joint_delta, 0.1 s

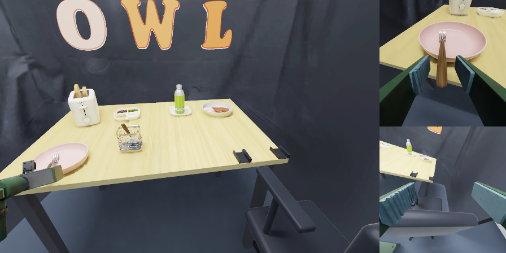R joints 148 19 -66 -139 111 83 33, 341 -468 303, 94 1 -34, 13 -94 32, 86. L joints 15 28 -5 -136 -21 99 -97, 573 513 54, 76 39 -53, 46 -89 1, 41. Torso joints 466. Base. Camera 130 1 486, 88 3 -48, 3 -100 0

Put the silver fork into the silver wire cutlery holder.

L525499496511521489498499 B500500500
